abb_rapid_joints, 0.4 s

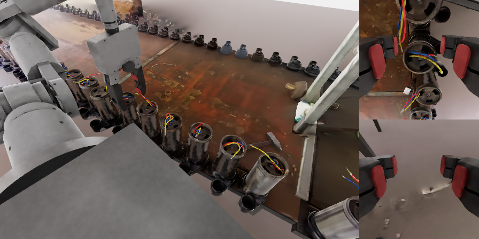R joints 70 -100 90 72 -62 -6 -128, 485 -426 -224, 75 -3 -66, -3 -100 2, 106. L joints -81 9 59 -112 -107 106 48, 366 611 208, 0 0 -100, -98 -19 0, 106. Torso joints 576. Base. Head 46 48. Camera 120 44 712, 46 48 -74, 72 -69 0
T_ROB_R: MoveAbsJ [70.4,-100.4,90.2,71.8,-62.1,-6.1,-128.0], vmax, fine, tool0;
T_ROB_R: g_MoveTo 106.0;
T_ROB_L: MoveAbsJ [-80.6,9.4,58.7,-112.3,-107.3,106.2,47.9], vmax, fine, tool0;
T_ROB_L: g_MoveTo 105.9;
Set_torso [575.8];
Set_base [0.0,0.0,0.0];
Set_head [45.9,47.9];

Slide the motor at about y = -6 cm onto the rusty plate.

T_ROB_L: MoveAbsJ [-79.4,5.6,59.0,-114.5,-103.7,105.9,47.5], vmax, fine, tool0;
